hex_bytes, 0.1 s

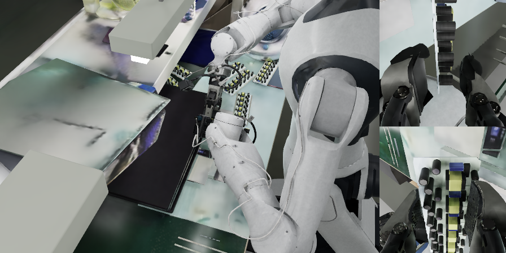R 65 895 903, -22 75 -63, 25 67 70, 43. L 157 885 844, 25 67 70, 25 -75 62, 27. Camera 1044, 0 72 70, 100 0 0

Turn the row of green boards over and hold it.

800800800800800800FFC80280A818800800800C45
